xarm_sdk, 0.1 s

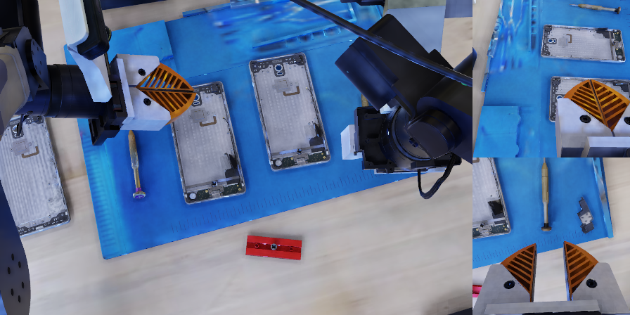R 226 -168 70, 23 -7 -97, -21 -98 2, 31. L 357 49 81, -3 -86 -51, -100 3 1, 0. Camera 28 71 771, 32 -9 -94, -27 -96 0
right.set_servo_cartesian([226.4, -167.7, 69.8, 178.7, -14.0, -12.0])
right.set_gripper_position(277)
left.set_servo_cartesian([356.6, 48.9, 81.0, 179.3, -59.5, -91.1])
left.set_gripper_position(0)

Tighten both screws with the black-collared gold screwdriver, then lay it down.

right.set_servo_cartesian([229.0, -166.9, 83.6, 179.3, -16.3, -12.2])
right.set_gripper_position(282)
left.set_servo_cartesian([356.6, 48.9, 81.0, 179.1, -59.4, -90.9])
